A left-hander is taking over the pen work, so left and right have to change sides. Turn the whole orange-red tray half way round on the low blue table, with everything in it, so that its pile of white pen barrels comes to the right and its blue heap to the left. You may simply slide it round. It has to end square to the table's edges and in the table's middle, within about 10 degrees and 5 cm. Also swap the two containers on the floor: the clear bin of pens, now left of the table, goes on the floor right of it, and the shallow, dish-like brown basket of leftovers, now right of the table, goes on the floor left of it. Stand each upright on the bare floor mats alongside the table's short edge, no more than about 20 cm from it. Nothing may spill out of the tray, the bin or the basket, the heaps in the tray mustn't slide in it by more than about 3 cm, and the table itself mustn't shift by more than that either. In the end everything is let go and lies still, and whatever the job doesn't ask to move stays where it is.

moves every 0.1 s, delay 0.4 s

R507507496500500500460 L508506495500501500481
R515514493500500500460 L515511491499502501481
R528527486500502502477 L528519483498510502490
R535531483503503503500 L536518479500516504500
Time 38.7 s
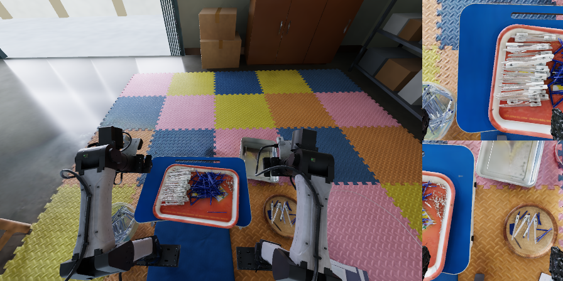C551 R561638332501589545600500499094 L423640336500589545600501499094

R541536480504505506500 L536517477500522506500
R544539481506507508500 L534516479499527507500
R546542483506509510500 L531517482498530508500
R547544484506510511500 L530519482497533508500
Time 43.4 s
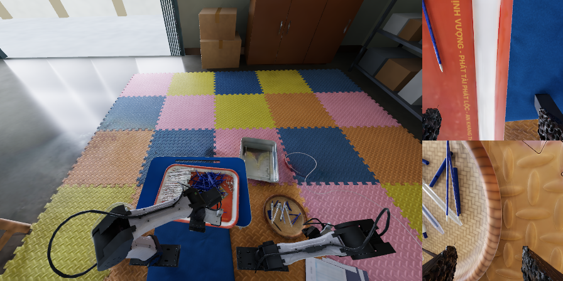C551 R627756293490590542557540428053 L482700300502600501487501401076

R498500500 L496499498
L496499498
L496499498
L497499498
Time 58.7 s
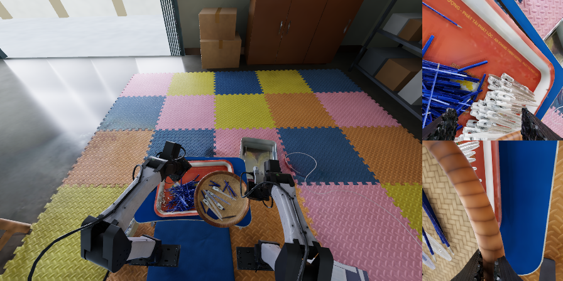C551 R536684323460590518591542496009 L466672347527585544574452547051

L526534429498530508500
L523546451494521508500
L516553473493513509500
L507551491494507510500
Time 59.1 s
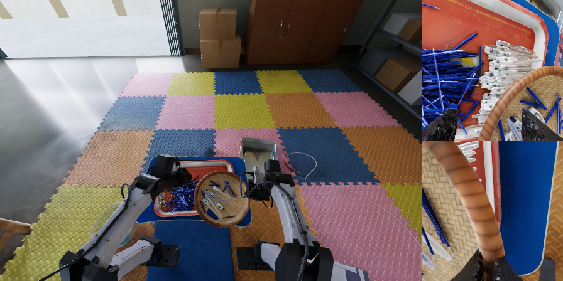C551 R536684323460590518591542496009 L469670333540580545585449515051

L503546497495506510500
L501538495496507510500
L498533492496508510500
L496530488496508511500
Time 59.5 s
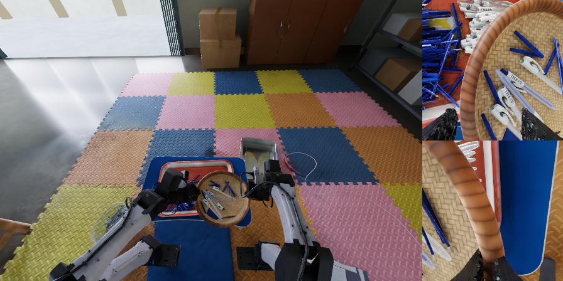C551 R536684323460590518591542496009 L478678322547579539586448501051

L494530485494509511500
L492530483493509512500
L491531483493509512500
L490531483493509512500
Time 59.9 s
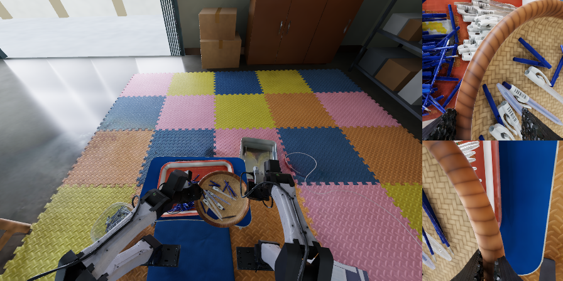C551 R536684323460590518591542496009 L481680324548577541585447501051

L490531482493509512500
L490531482493509513500
L490531482493508513500
L490531482493509513500
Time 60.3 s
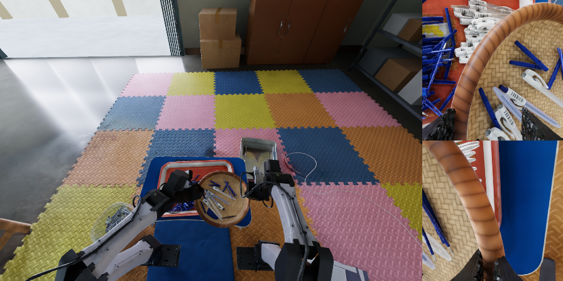C551 R536684323460590518591542496009 L481680325549577542584446500051

L490531482493509512500
L491531482492509512500
L490531482492509512500
L490531482492509513500
L490530482493509513500
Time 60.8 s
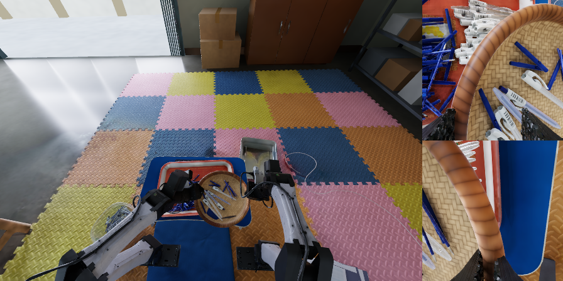C551 R536684323460590518591542496009 L481680325548577542584446500051

L490530482493509513500
L490530482493509512500
L490529481493509512500
L490530481493509512500
L490530482493509512500
L490530482493509512500
L490529482493509512500
L490530482493509512500
L490530482493509512500
L490530482493509512500
L490530482493509513500
L488533479493509513500
L487534478493509512500
L486533476494509511500
L487530477496509510500
L488523480498509509500
L490518484499509508500
L492514487499509508500
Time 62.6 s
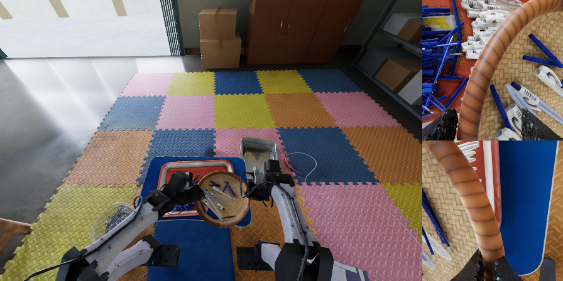C551 R536684323460590518591542496009 L480686323546580539586449503051

L493514488499509508500
L492514488499509508500
L492514487499509508500
L492515487498509508500
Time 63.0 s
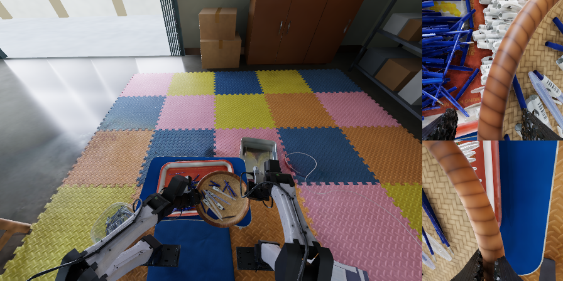C551 R536684323460590518591542496009 L479688321546580538586449503051

L492515487498509508500
L492515488498509509500
L493515487498509509500
L493515487498509509500
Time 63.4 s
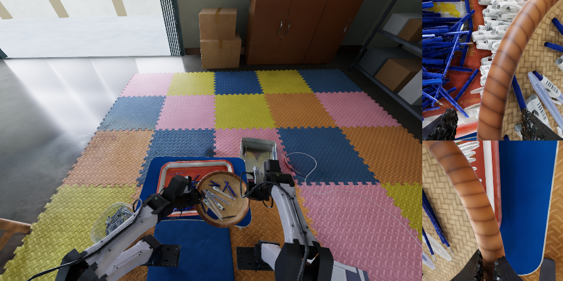C551 R536684323460590518591542496009 L479688321546580538586449503051

L492515488498509509500
L492515488498509508500
L492514487498509508500
L492515487498509508500
L493515487498509509500
L493515487498509509500
L492515487498509509500
L492515488498509508500
L492515487498509508500
L492515487498509509500
L493515487498509509500
L492515487498509509500
L492515487498509508500
L492515487498509508500
L492515487498509509500
L492515487498509509500
L492515487498509509460
L492515488498509509460
L492515488498509508468
L489517486497508510487
L490517486496506509490
L490517486495504508490
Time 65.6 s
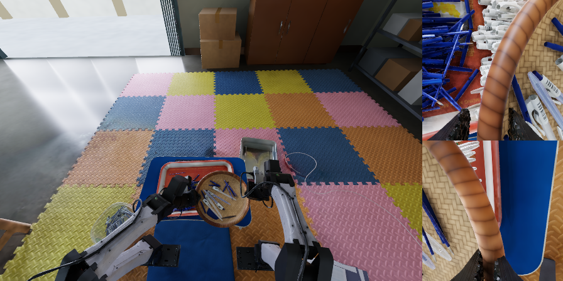C551 R536684323460590518591542496009 L479688321547580538586449502022

L489517486495504508491
L489517486495504508491
L489517486495504508491
L490517486495504508491
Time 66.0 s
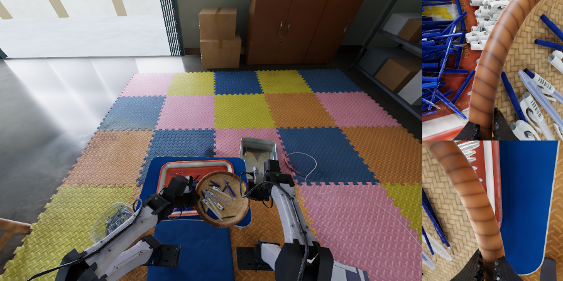C551 R536684323460590518591542495009 L480687321548579538586449497010

L490517486495504508491
L489517486495504508491
L489517486495503508491
L489517486495504508491
L489517486495504508491
L489517486495503508491
L490517486495504508491
L489517486495504508491
L489517487495503508491
L489517486495503508491
L489517486495504508491
L489517487495503508491
L489517487495503508491
L489517486495504508491
L489517487495503508491
L489517486495503508491
L490517486495504508491
L489517487495503508491
L489517487495503508491
L489517487495503508491
L489517487495503508491
L489517487495503508491
R500500500500500500540 L489517487495503508491
R500500500500500500540 L489516487495503508491
R501500500500500499540 L491512489496503506491
R502501500499500498515 L501499497499504501491
R503502500499501498508 L507492503502504497491
R503502500 L509490504503505496491
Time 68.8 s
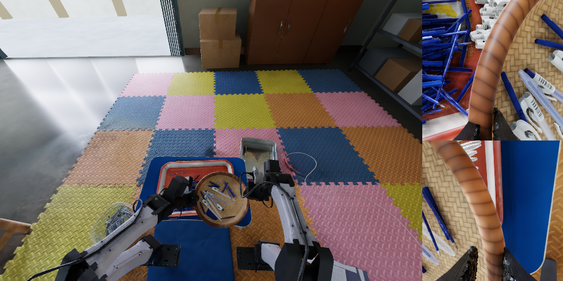C551 R536684323459589518590543496047 L476692318542584536590455500010

R503502500 L510490504503505496491
R503502500 L510490504503505496491
R506495499 L510490504503504496491
R509488497 L510490504503504496491
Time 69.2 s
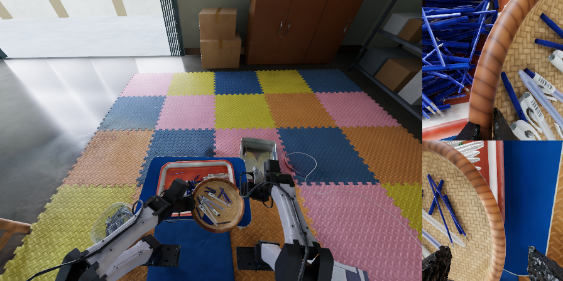C551 R535684323458589518590543497062 L474694316538586533591459501010

R514473495 L502490506503504496491
R518462492 L494490508503504496491
R509454489499501494500 L477490510502504495491
R496452485498500491500 L466490509502505495491
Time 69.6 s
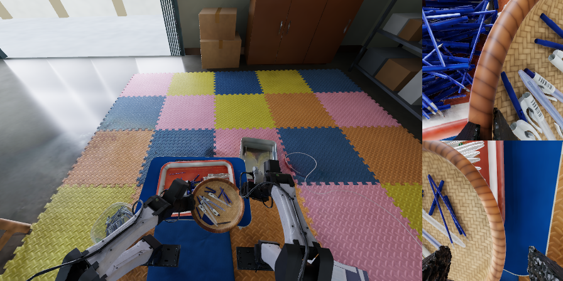C551 R535683323458589518590543497062 L474694316538586533591459501010

R480459484497501484500 L451490507502505495491
R472467486497504479500 L445490503502507495491
R474477490497509477500 L440490499502506495491
R483482496498514476500 L440489497502505495491
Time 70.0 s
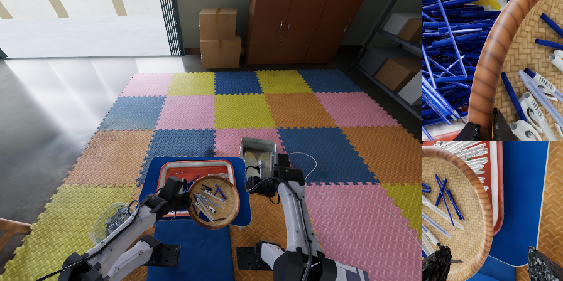C551 R538667324461589525592540501062 L464694321535587536592460507010

R493487502499516478500 L441488499503503495491
R497491506499516481500 L441485503505502495491
R504497507498515485500 L440483508507501495491
R507498506499513488500 L439482512509500495491
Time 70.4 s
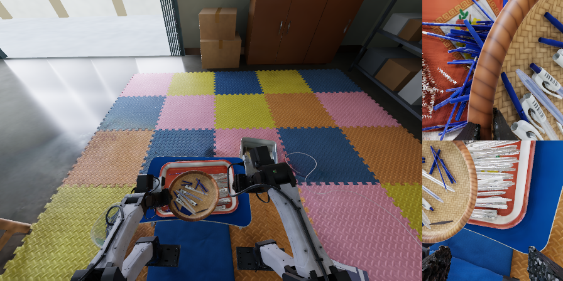C551 R523654320472593524596527510062 L439695322530588538590461519009

R510501505499511490500 L437483515510498495491
R511503504500508492500 L437485516510496495491
R510504505500507493500 L435486518509494495491
R510504506500506493500 L434487520509492495491
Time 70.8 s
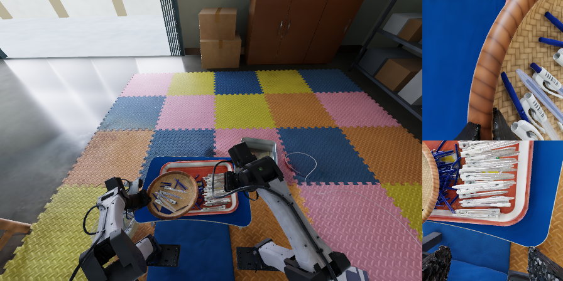C551 R518650320483595525598517503062 L413696321524589538587463532009

R509504506500506493500 L431488522510490496491
R509504506500505493500 L430490522510489496491
R509504506500505493500 L428491524510489496491
R509504506500505493500 L425492526509489497491
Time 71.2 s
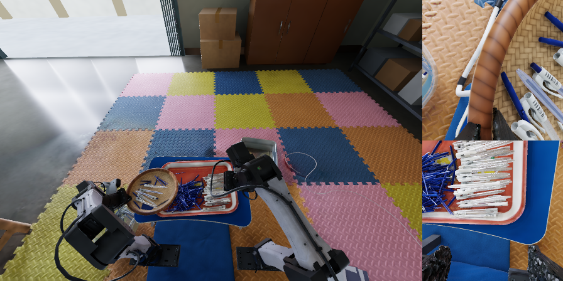C551 R518650320484596525599516501062 L388696324517589541583464543009

R509504506500505493500 L425493529509490496491
R508504506500505493500 L427494529508492495491
R508504506500505494500 L433504532507496494491
R508504506500505494500 L440515534507498492491
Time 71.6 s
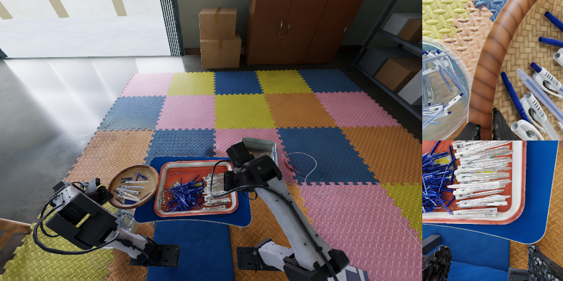C551 R518650320485596525599516500062 L362697328510589544577465553009

R508504506500505494500 L460535537506500491491
R508504506500505494500 L476550539506501490491
R508503506500505494500 L497561540505501490491
R507503506500504494500 L504565545507502493491
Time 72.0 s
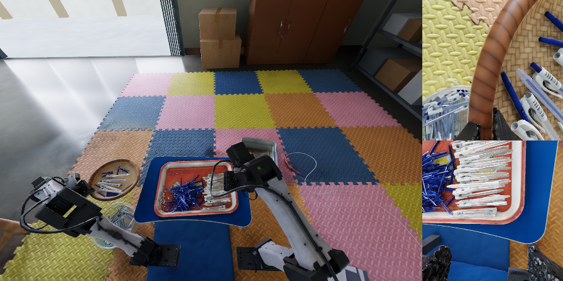C551 R519650320485596525599515500062 L335699337503588547575467558009

R506502504501503496500 L509566547508502496491
R505500503501502497500 L506568545509502498491
R504500502501502497500 L505574534508501498491
R504500502501502497500 L505581525508500498491
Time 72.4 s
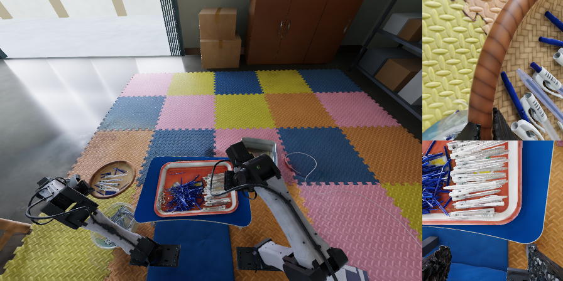C551 R519651321488596524599513498062 L329720344508589545571463560009

R504500502501502497500 L505577518507500498491
R503500502501502497500 L505570517508501499491
R503500502 L505557517508501499491
R503500502 L503546519509502500491
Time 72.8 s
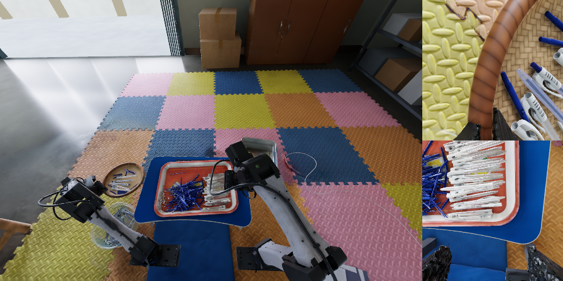C551 R520651321489596525599512497062 L331740352509589545571462559009

R503500502 L499532521509502501491
R503500501 L497524522509502502491
R503500502 L499521518507502501491
R503500502 L504524513505502499491
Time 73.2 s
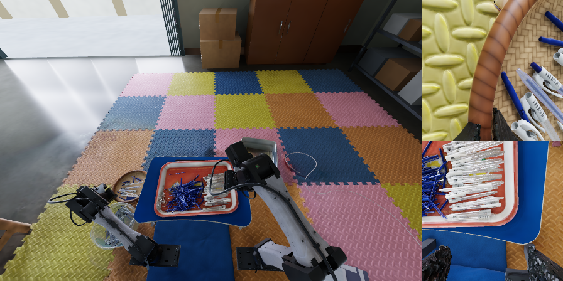C551 R520651321489596525599512497062 L334767351511589544569462561009

R502500501 L508525509504502498491
R502500501 L508524506503502499491
R503500502 L508523504
R503500502 L509524504
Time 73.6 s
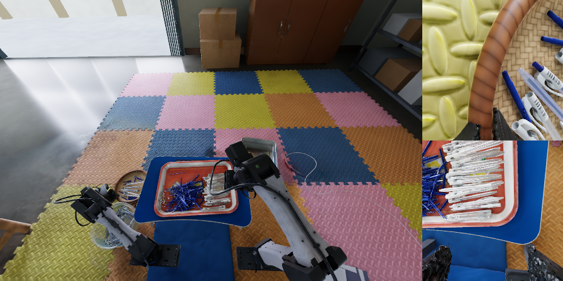C551 R520651321490596525599512497062 L332771355509587549571460558009

R503500502 L508523504
R503500502 L509523504
R503500502 L509523503
R503500502 L510523503
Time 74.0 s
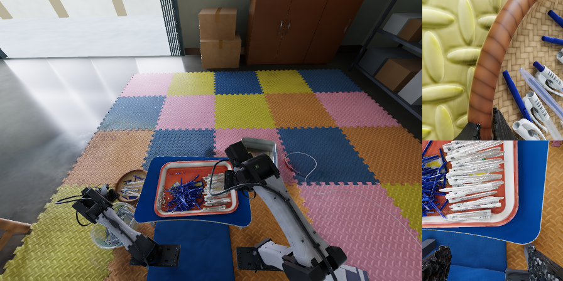C551 R520651321490596525599512497062 L332771355509586550570459558009

R502500501 L510523503
L510523503
L510523503
L510523503
